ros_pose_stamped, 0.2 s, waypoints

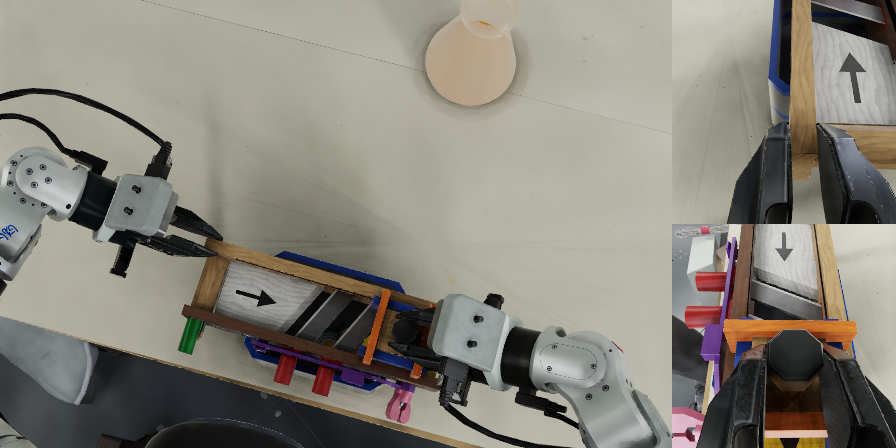R 215 -82 144, 7 86 -50, 100 -8 1, 22. L 264 118 109, -6 -87 -50, -100 7 0, 12. Camera 102 -44 918, 25 6 -97, 22 -98 0
right_pose: {position: {x: 0.2153, y: -0.0818, z: 0.1442}, orientation: {x: -0.633, y: -0.591, z: -0.370, w: 0.337}}
right_gripper: {position: 0.0215}
left_pose: {position: {x: 0.2641, y: 0.1185, z: 0.1091}, orientation: {x: 0.589, y: -0.633, z: 0.341, w: 0.368}}
left_gripper: {position: 0.0116}

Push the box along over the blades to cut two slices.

right_pose: {position: {x: 0.2156, y: -0.0913, z: 0.1433}, orientation: {x: -0.638, y: -0.588, z: -0.367, w: 0.336}}
right_gripper: {position: 0.0000}
left_pose: {position: {x: 0.2631, y: 0.1174, z: 0.1069}, orientation: {x: 0.589, y: -0.633, z: 0.337, w: 0.372}}
left_gripper: {position: 0.0000}
